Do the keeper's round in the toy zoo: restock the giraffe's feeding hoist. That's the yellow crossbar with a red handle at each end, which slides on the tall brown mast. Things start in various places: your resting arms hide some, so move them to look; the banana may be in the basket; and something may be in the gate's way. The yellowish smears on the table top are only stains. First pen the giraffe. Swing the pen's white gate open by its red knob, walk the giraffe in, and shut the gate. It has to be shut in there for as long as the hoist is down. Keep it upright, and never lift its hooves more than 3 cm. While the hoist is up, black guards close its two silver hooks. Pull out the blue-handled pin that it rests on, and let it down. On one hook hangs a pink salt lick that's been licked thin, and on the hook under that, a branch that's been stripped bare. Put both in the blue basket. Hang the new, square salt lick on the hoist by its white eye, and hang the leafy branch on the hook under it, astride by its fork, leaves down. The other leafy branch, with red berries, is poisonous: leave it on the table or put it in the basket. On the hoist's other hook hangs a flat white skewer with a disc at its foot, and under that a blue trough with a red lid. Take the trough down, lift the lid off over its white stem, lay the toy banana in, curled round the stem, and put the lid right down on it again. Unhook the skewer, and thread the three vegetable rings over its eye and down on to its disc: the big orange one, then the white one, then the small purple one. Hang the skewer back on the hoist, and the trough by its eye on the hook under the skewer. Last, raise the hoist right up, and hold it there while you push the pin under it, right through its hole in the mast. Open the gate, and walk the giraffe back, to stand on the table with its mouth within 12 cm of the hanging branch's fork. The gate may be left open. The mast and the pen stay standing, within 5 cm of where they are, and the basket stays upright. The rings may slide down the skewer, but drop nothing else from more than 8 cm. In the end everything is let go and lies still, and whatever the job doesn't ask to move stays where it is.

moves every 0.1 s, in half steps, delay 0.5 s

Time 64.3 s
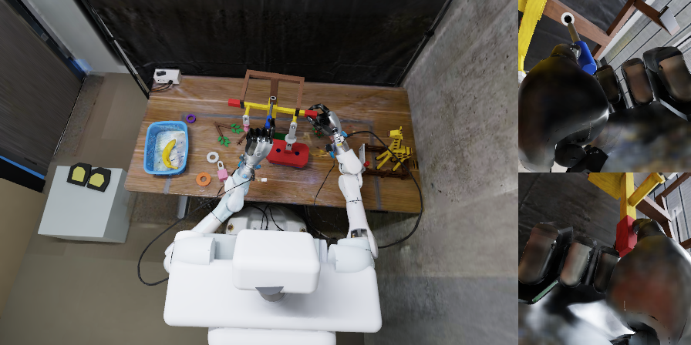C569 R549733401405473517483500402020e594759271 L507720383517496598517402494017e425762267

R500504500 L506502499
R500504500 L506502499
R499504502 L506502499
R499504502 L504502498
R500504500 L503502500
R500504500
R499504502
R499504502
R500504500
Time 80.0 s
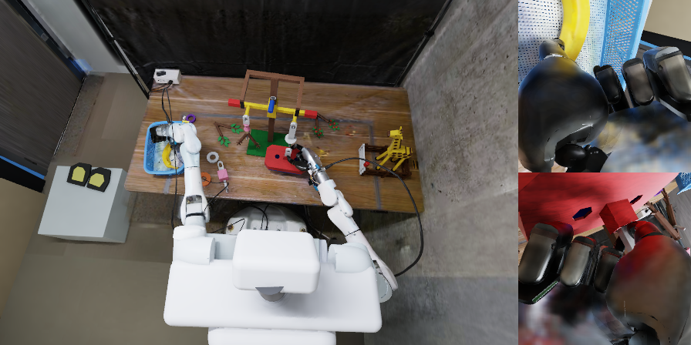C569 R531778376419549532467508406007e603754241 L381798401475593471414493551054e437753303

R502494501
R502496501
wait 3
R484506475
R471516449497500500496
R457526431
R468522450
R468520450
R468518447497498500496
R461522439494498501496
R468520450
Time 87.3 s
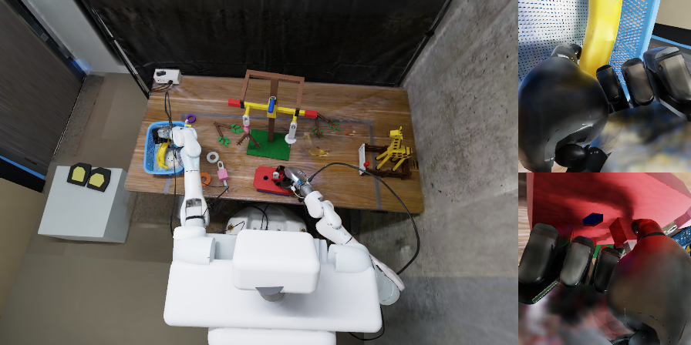C569 R517793353435575511481498402018e607751239 L381800402471592474419491558007e436755300

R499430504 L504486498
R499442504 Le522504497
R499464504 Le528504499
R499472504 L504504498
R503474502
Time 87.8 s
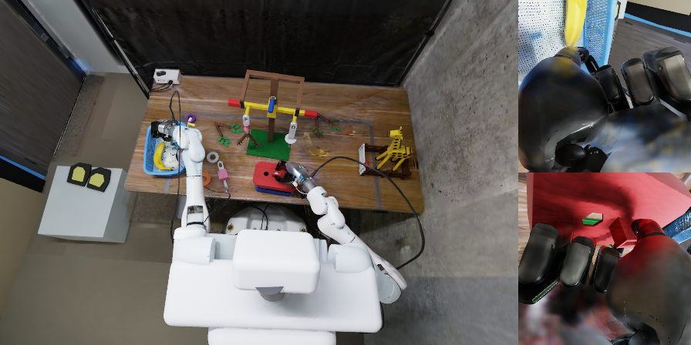C569 R517777353434575510481497402018e608750241 L383783402458589485425475561000e437758294

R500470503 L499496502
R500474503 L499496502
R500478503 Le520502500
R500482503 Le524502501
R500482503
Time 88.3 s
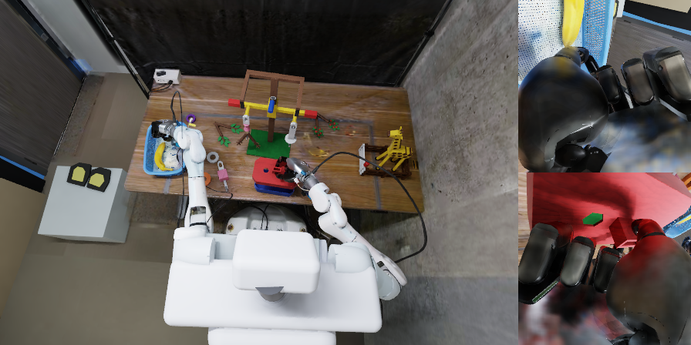C569 R517768353434575511481497402018e609750244 L384783401457589484425475562000e440759294

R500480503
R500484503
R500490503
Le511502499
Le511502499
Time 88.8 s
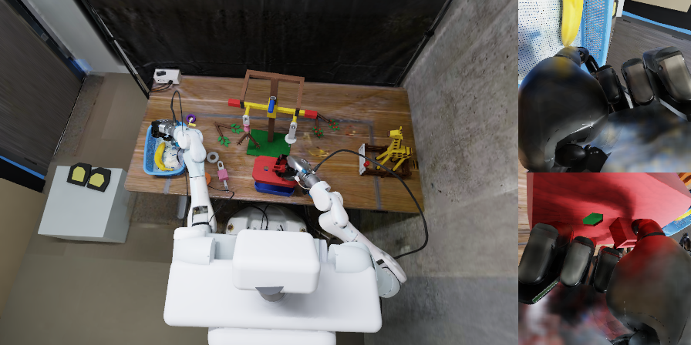C569 R517763353434575511481498402018e609750247 L384783402457589485426475562000e443759294

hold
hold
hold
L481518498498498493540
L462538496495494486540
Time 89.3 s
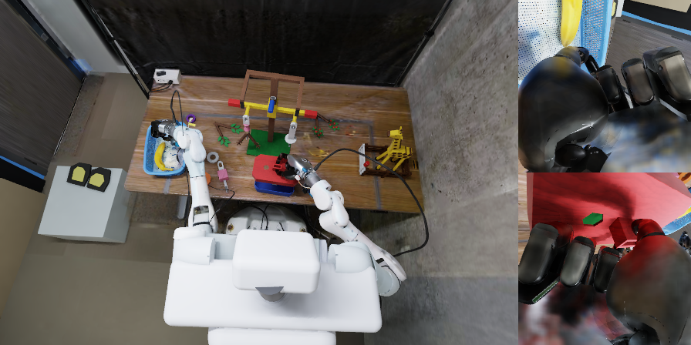C569 R517761353434575511481498402018e610750248 L384782402457589485426474562000e444759294

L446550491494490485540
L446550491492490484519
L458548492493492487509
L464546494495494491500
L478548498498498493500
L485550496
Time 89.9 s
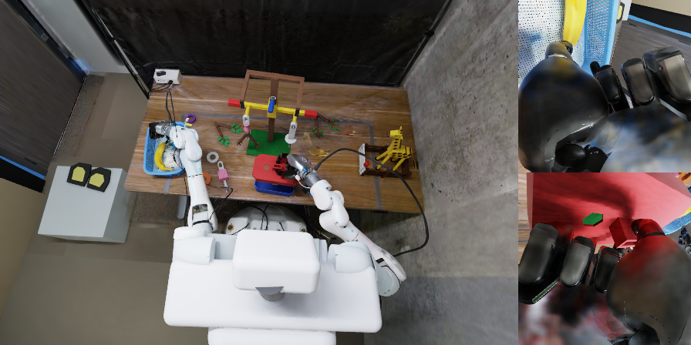C569 R517761353434575511481498402018e610750248 L380787401463591483423480560040e443758296

L492550497
L497550495
L502546494
L502538494
L509526492
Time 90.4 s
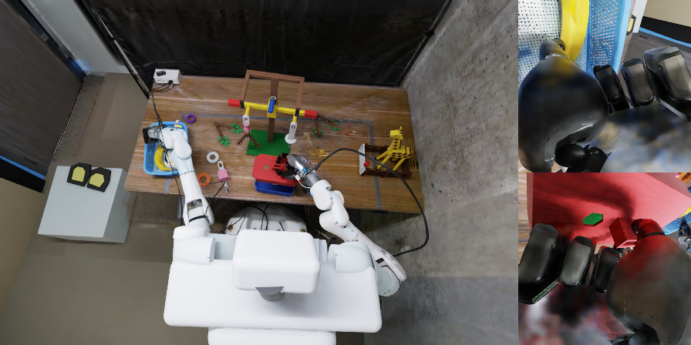C569 R517761353434575511481498402018e610750248 L372798401472593478419489558053e440756300

L516516490
L520510488
L521506489
L520504490
L512504494
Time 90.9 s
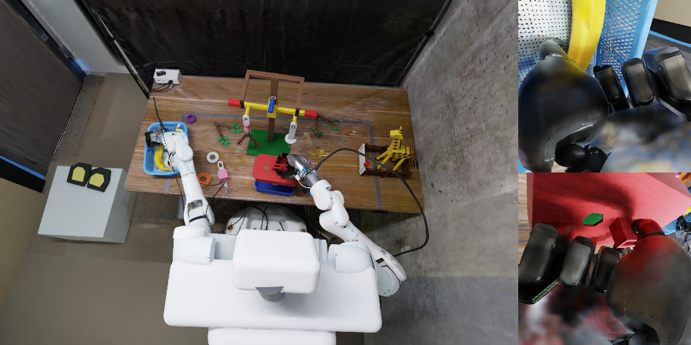C569 R517761353434575511481498402018e610750248 L371807401472593478419489558053e440756299

L512504494
L513504493
L517504491
L515504491
L509504495
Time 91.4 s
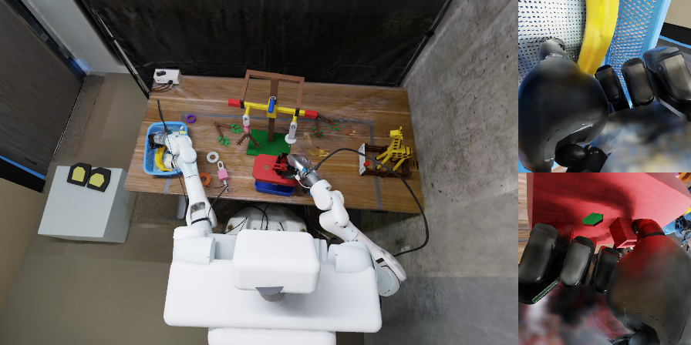C569 R517761353434575511481498402018e610750248 L375808399472593478419490557053e442757297

L505506497
L502504497
L502504497
L502504497
L502504497
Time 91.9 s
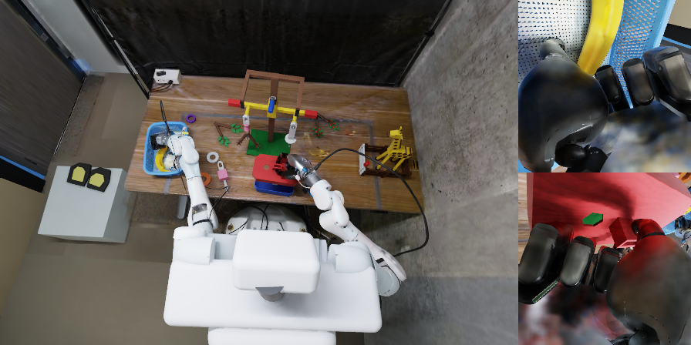C569 R517761353434575511481498402018e610750248 L378808398472594478419489557053e444758296

L502504497
L501504498
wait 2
L492502497497492498492
L483502492497486495492
L482498494498482493491
L481496492498482493500
L482496494496482492500
L482496494496482492500
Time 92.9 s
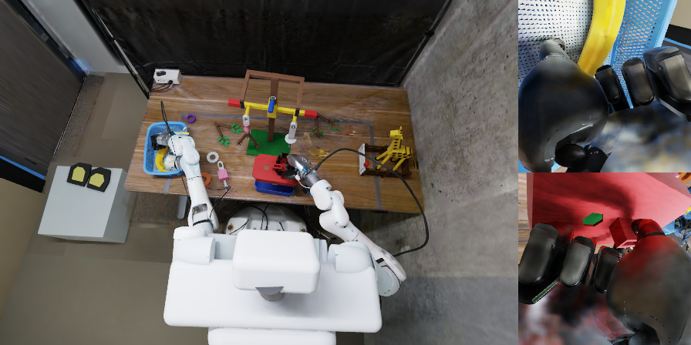C569 R517761353434575511481498402018e610750248 L378809397473593477418490557052e444758296

L487494497499488494460
L494496501501496498460
L497498500500500500480
L497498500500500500480
L499498502500500500480
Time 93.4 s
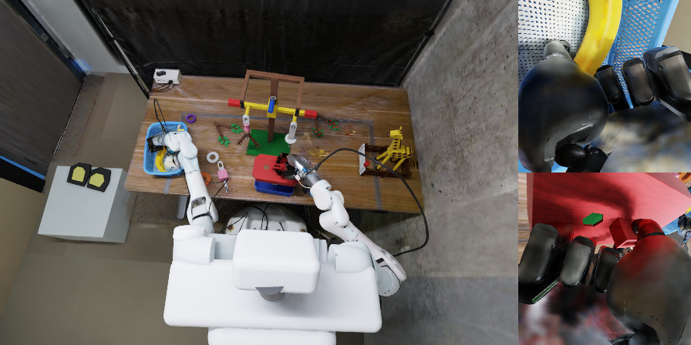C569 R517761353434575511481498402018e610750248 L374810395482594470411497545042e444755302

L497490500
L497482500
L496476502
L498476503
L498484503
L498490503
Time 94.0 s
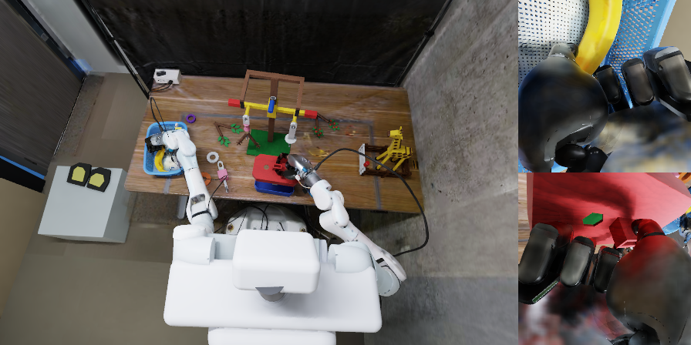C569 R517761353434575511481498402018e610750248 L374809394484594469409498542023e443753304

L499494502e509498505
L499496502e509498505
L502498504
L498496503
L498496503
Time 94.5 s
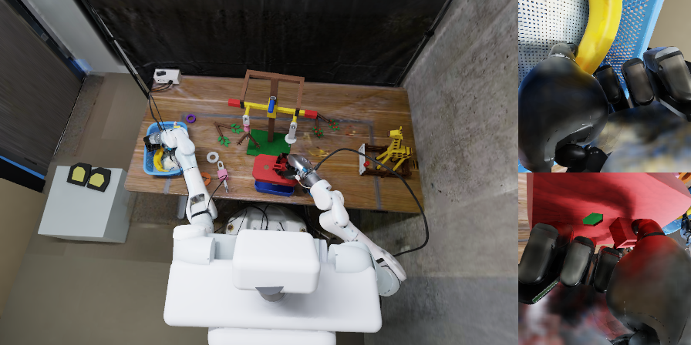C569 R517761353434575511481498402018e610750248 L373806394484594469409499542023e443753304

L499498502
hold
L499498502
L498496503
L498496503
L499498502
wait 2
R529500495 L500484503
R560500488 L502470504
R575508488 L504464508
R578516485 L505456509505502507490
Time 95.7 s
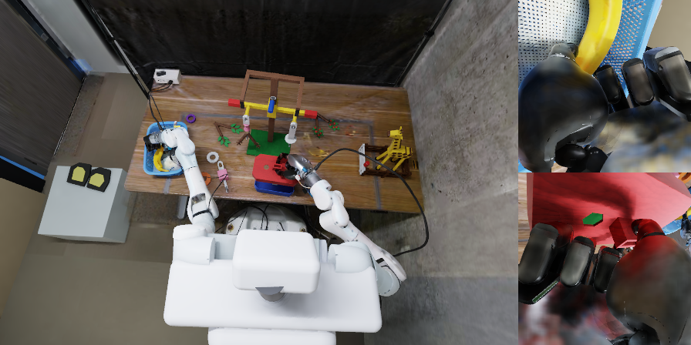C569 R517761353434575511481498402018e610750247 L373805394484594469409498542023e444753305

R579514483 L508448509507504511490
R578514485 L511452506504506511490e523506493
R580512486 L518456504504508511490e529508489
R581512484 L526456503505508509490
R577510486 L523456500505506509490
R577510486 L545466497504512508490
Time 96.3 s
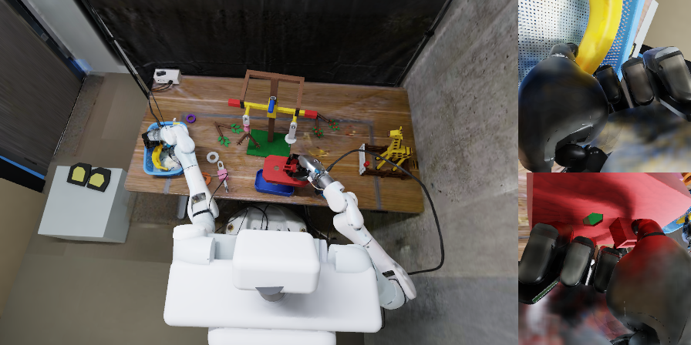C569 R529759351434574511483500401018e613745235 L374797395482594471409495542023e445753305

R578508485 L563472494504518508490
R578508488 L570478491502520507490e537520456
R575508488 L571480490503518505490e536518457
R574508487 L576482491503520502490
R574508487 L576482491502520504490
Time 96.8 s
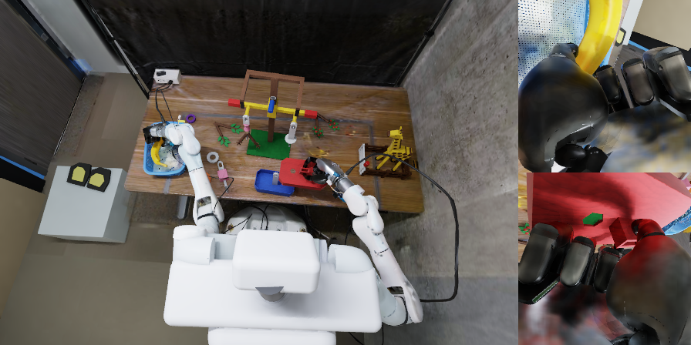C569 R546760348434574511483500402018e612739222 L378786396472593476413485547023e450755301

R550506491 L550490491502514504490
R550504491 L552490492502514504490
R555502488 L561486490500518503490
R573506488 L577482489502524504490
R550506491 L553490491502516501490
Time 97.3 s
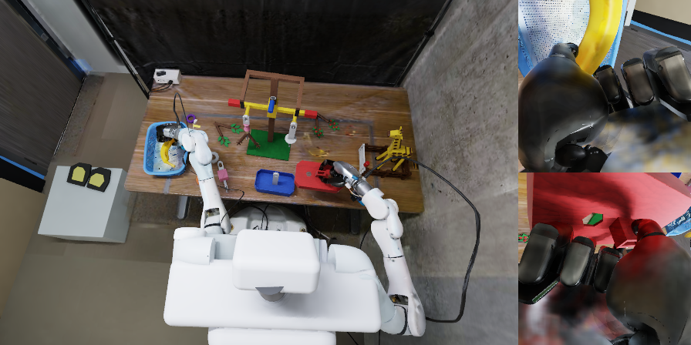C569 R563760345434575511483499402018e611736215 L395780394464592484422480559023e456760291

R524504496 L553494491502516501490
R504502498 L563490488500520503490
L577486486500526503490
L551492489502518501490
L550492488502516501490
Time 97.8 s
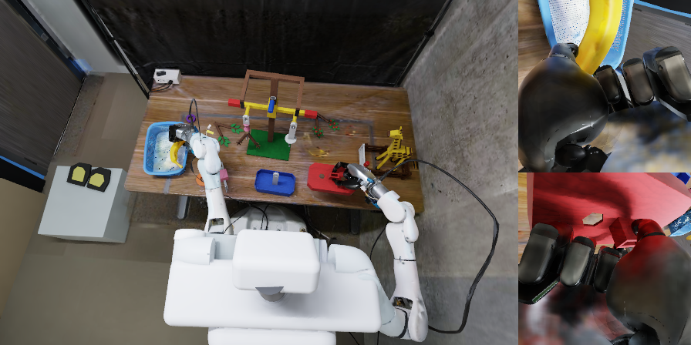C569 R577760343434575511482499402018e611735213 L409776393459591491432476570023e459762283

L562490485502520501490
L578488485502526501490e490506461
L550494488500518500490e488504476
L548494487499518502490
L561492484500522500490
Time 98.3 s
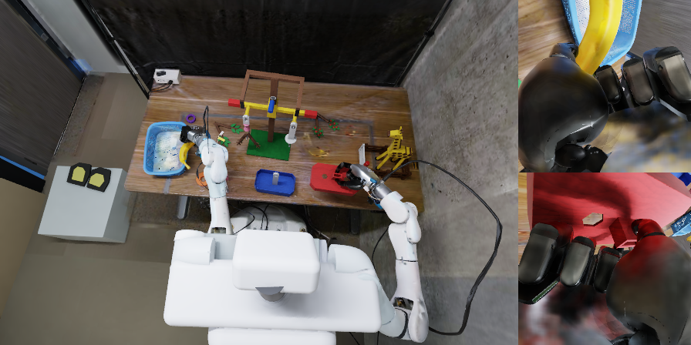C569 R578760342435575511481499402018e611735213 L422774390457590499444475579023e461764275

L576492481500526500490
L547496486500516500490
L548496487500518500490
L561494484500524500490
L574492480500528500490
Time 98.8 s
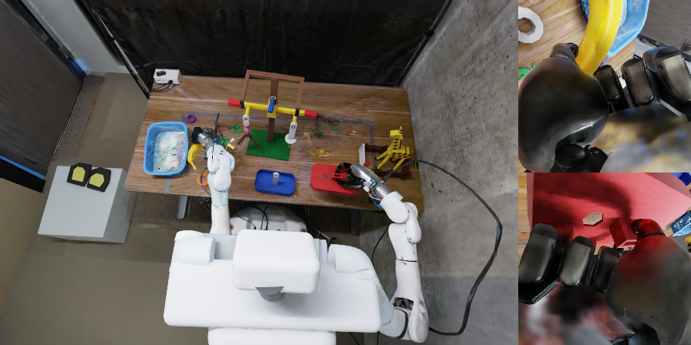C569 R578760342434575511481499402018e611734213 L437771387458590507458474587023e459765268

L545496487499516502490
L547498486499516502490
L560498481498522499490
L574496477498528499490
L571496477498528499490
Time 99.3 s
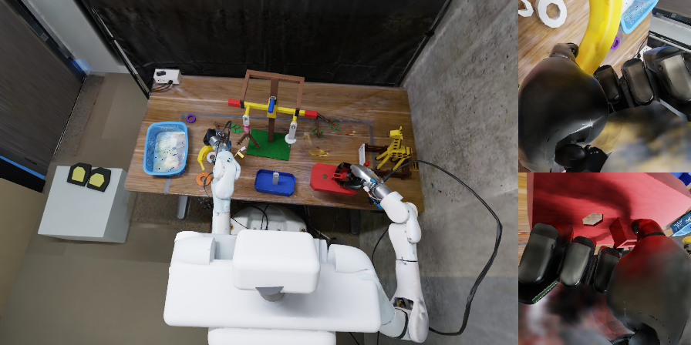C569 R578761342434575511481499402018e611734213 L451770384460591514475474593023e459765262

L573498478497528500490
L568500477497528500490
L570500476497528500490e509498492
L568500475496526499490e512498494
L573500475497526498490
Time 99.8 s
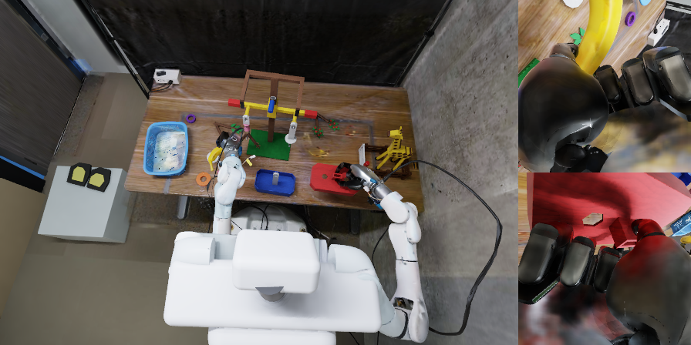C569 R578761342434575511481499402018e611734213 L466769380464591521493475597023e458766259

L570502476496526499490
L570504476494528501490
L566502478496526502490
L566504478496526502490
L568506475494528501490
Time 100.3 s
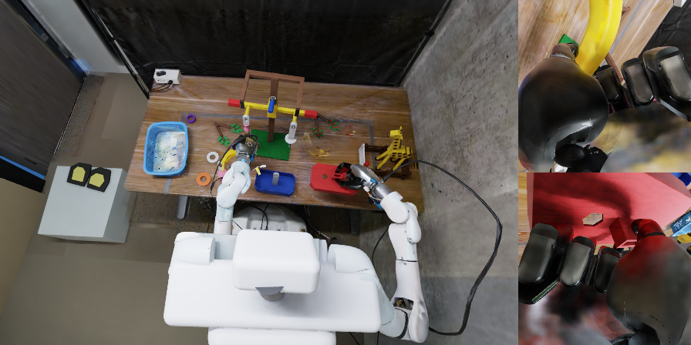C569 R578761342434575511481499402018e611734213 L483769374470592526516478596023e458766257

L564506477494526501490
L564506477496526502490
L568508475496528502490
L567508476495526503490
L565508475493526502490
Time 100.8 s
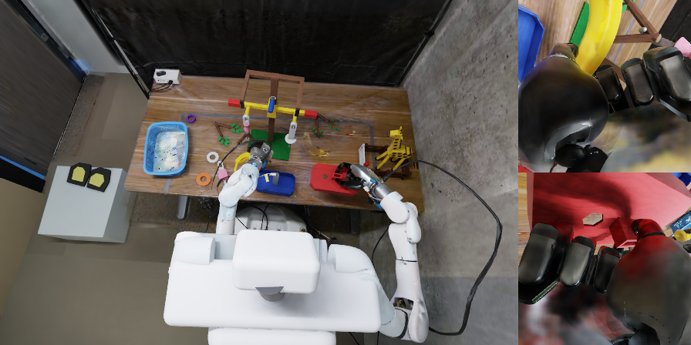C569 R578761342434575511481499402018e611734213 L500770368477593528538482591023e459765259

L569508473493528502490
L564510477495526503490
L561522477492522507490
L560532476490522510490e499496540
L542524482492514507490e488498534
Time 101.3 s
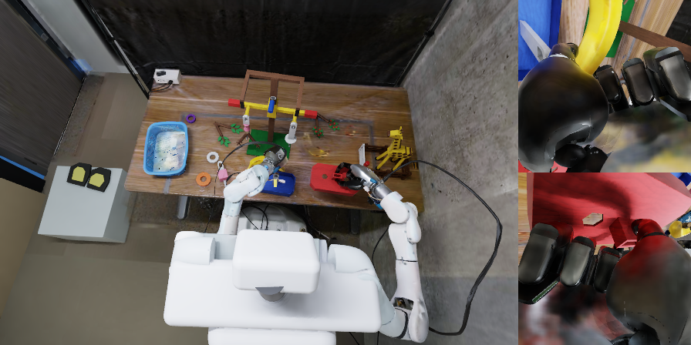C569 R578761342434575511481499402018e611734213 L516772361482594528558487581023e461765264

L514536495493504509490
L500548497491498511490
L499554494490498510490
L502536494492500507490
L501530496496500505490
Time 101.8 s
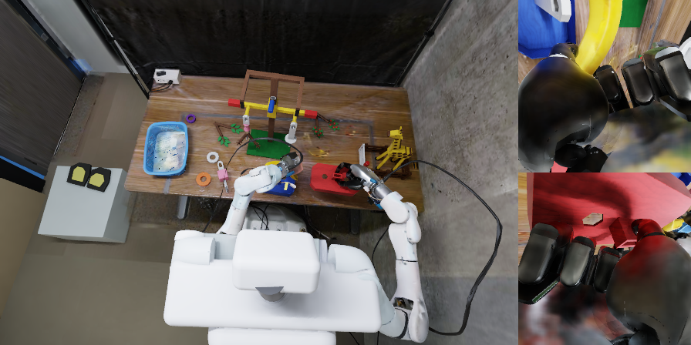C569 R578761342434575511481498402018e611734213 L531777354484596524573495568023e463764271

L498526499
L498526496
L497524495
L498520496
L498520496
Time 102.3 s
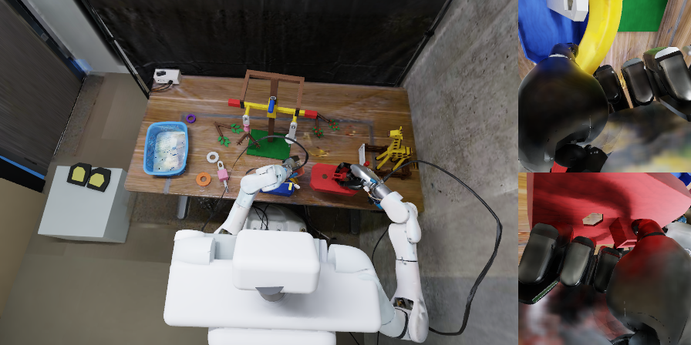C569 R578761342434575511481498402018e611734213 L532786354477596518573505569023e462764273

L498520496497500500490
L498520496
L500512497
L497508498
L498504499
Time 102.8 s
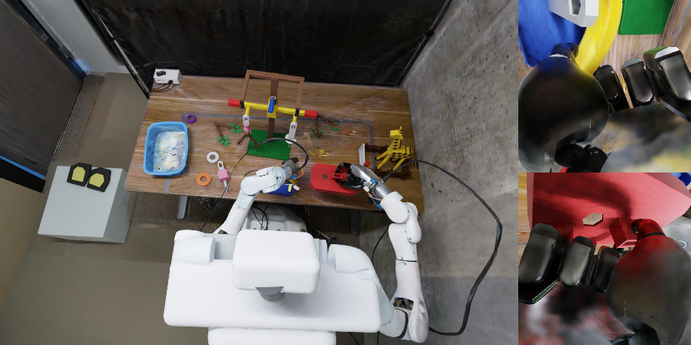C569 R578761342434575511481498402018e611734213 L532791354476595518573505569023e460765272

hold
hold
hold
L492514497498498506490
L484524495497496508490
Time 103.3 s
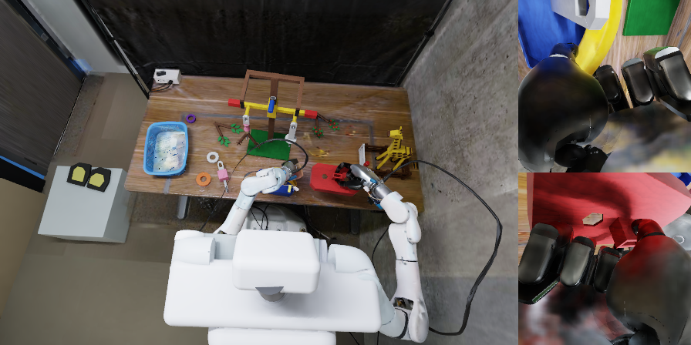C569 R578761342434575511481498402018e611734213 L532794353476596517573505568023e459765271

L485530493497496508490
L486532492498498506490
L495536491
L498540493
L499540494
L501540496
L501534496
L502528494
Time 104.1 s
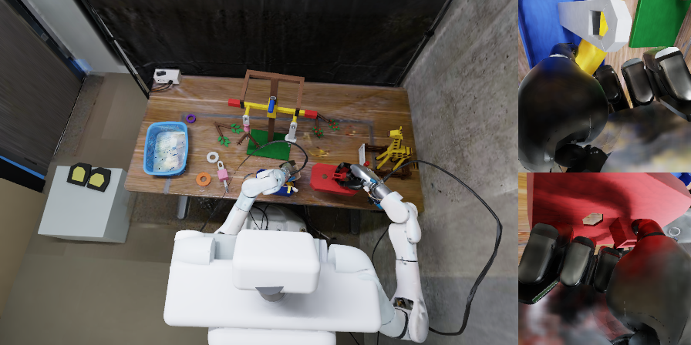C569 R578761342434575511481498402018e611734213 L528799353471595515570510570023e458765270

L499516494497500500514e506500492
L499512492496500502514e508500493
L499510492496500502513
L499510492
L498510493
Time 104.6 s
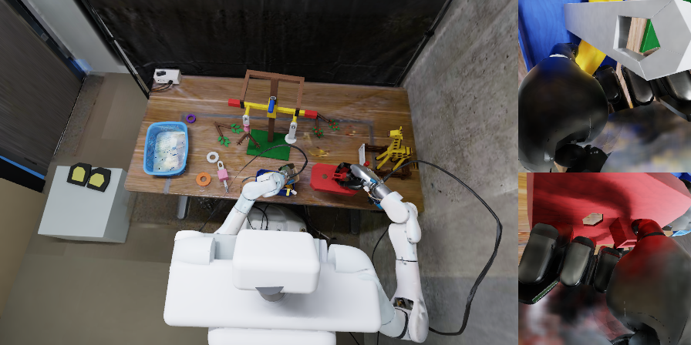C569 R578761342434575511481498402018e611734213 L528807353471595516570510570023e456766268

L498510493
L498510493
L498496493
L498482493
L501468498
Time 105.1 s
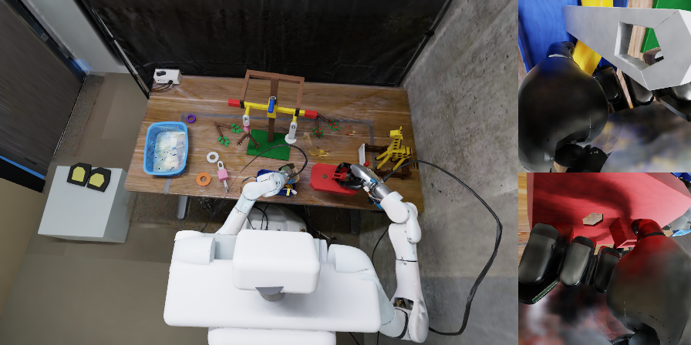C569 R578761342434575511481498402018e611734213 L528808353472595515570510571031e457766268

L503460505
L508452506505502497500
L511444506508502493500
L515436504509502492500
L517432501510504490500
L513456500508502493500
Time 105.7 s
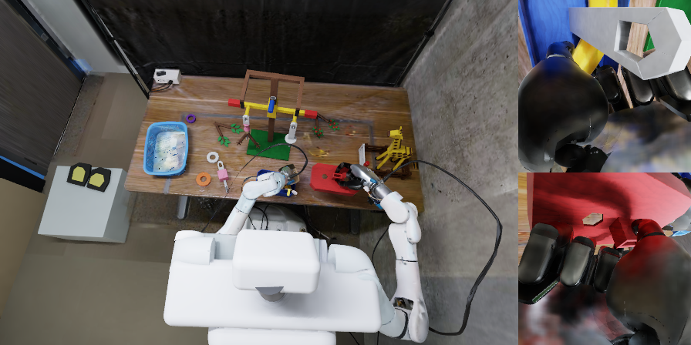C569 R578761342434575511481498402018e611734213 L528805351470595513570513570031e458765268

L506480502e511498496
L503496500
L503496500
L499496502
L500496503
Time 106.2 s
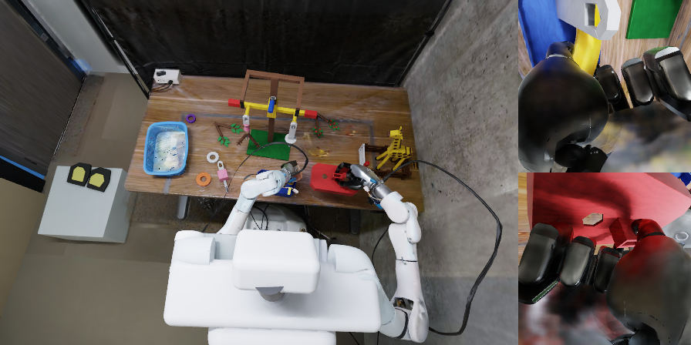C569 R578761342434575511481498402018e611734213 L530793352475595518572505569031e460765268

L502496501
L502496501
L502496501
L502496501
L502496501
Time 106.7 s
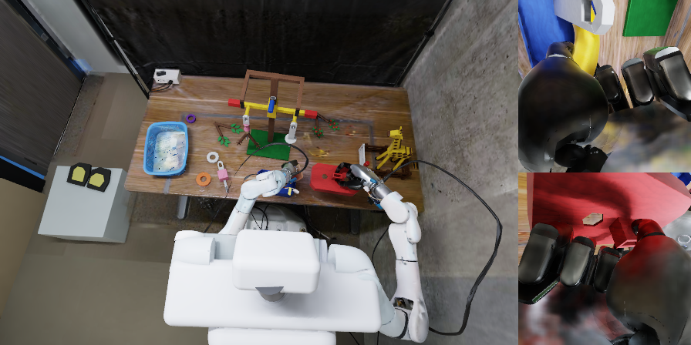C569 R578761342434575511481498402018e611734213 L531792351476595519572505569031e461765268

L502496501
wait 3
L506504499499502502500
L510510497
L514516495498502503500
L517516495
L515518497498504503500
L512520497
L504518498498504503500
L498518496
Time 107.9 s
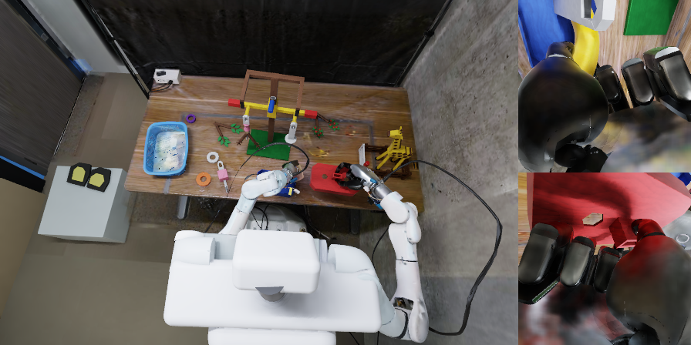C569 R578761342434575511481498402018e611734213 L532793351475595519572505569031e461765268

L488518499498502503500
L483518499
L479518501498502503500
L480518500
L482520501
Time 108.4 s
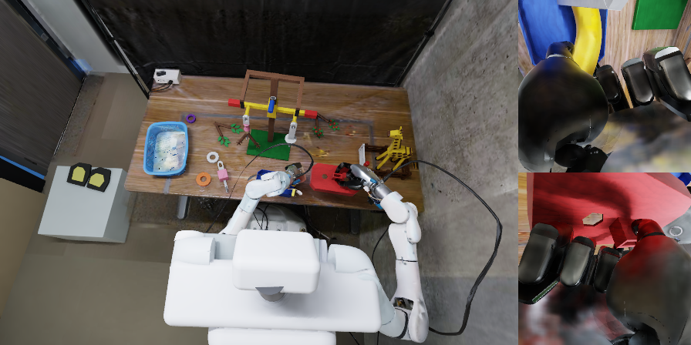C569 R578761342434575511481498402018e611734213 L534797350474595518574508567031e462765269

L484520500499502502500
L487524500e501500493
L492526501e502500491
L494526498
L494524498
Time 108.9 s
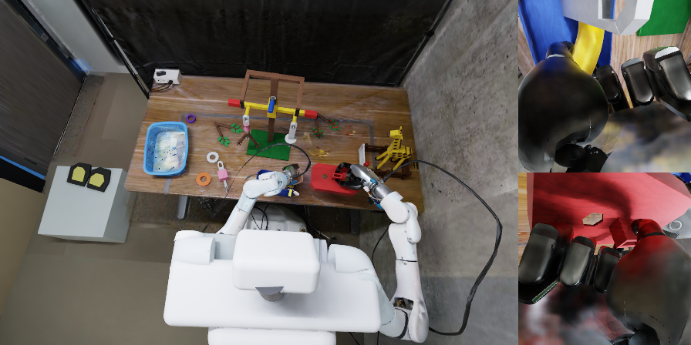C569 R578761342434575511481498402018e611734213 L531801350473595517575510565031e460765269

L493520499499498502509
L492514497498498503509
L497510495498500503505
L498508496
L500506497
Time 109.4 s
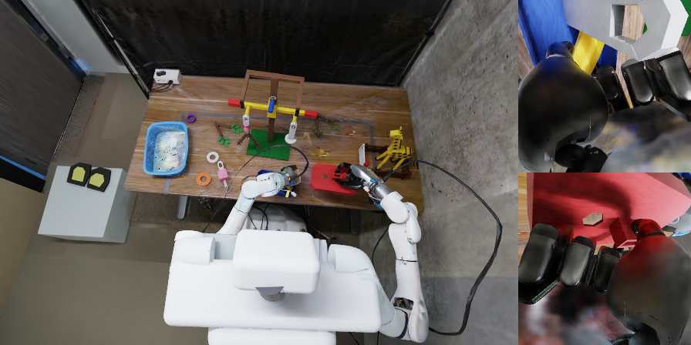C569 R578761342434575511481498402018e611734213 L530805351473595518576509564031e458765267

L500506497
L498506493498500499507
L497504490500500500507
L497504490
L498500496
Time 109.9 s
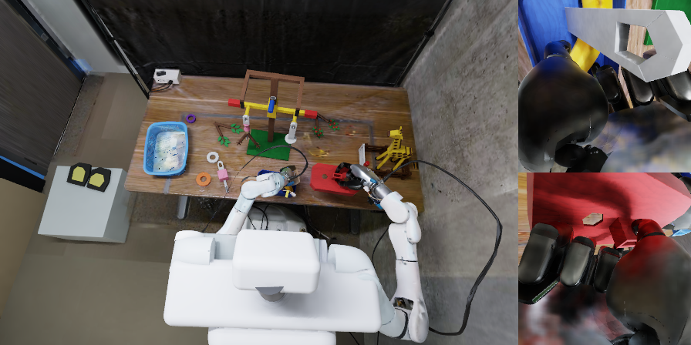C569 R578761342434575511481498402018e611734213 L529806351472594517575510565039e458765267

L501486498
L500474500
L502466501
L501462506
L505456507502500497500
L508448506505502494500
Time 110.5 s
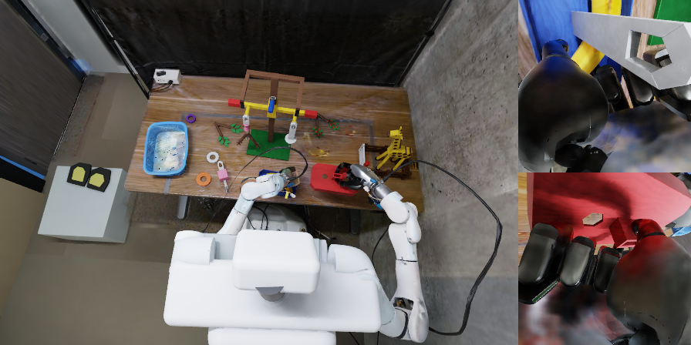C569 R578761342434575511481498402018e611734213 L528807350472594517575511565045e458766266

L512440504507502491500
L513438503509502492500
L510460503507500495500
L503482502
L502494501
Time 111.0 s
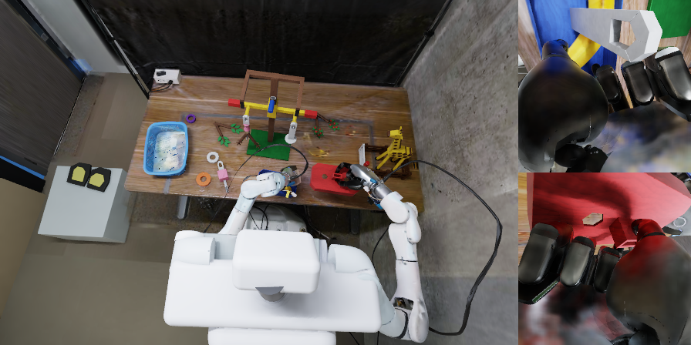C569 R578761342434575511481498402018e611734213 L529800348473595517576511564045e460765267

L502494501
L502496501
L500496503
L499496502
L499496502
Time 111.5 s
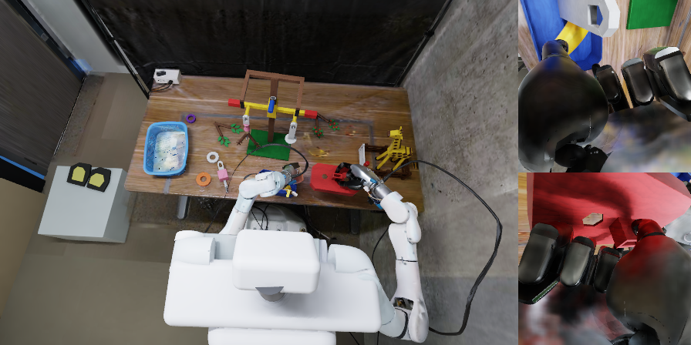C569 R578761342434575511481498402018e611734213 L531791349477595521577505564045e462765267

L499496502
L502496501
L502496501
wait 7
L500468500504502495500
L503440500506504492500
L500436503507504491500
L497434508509502489500e485500519
L491430508509500489500e477502523
L490446510508500493500
L476458514504494485500
L460464519503488477500
L439476526501482470500e437508466
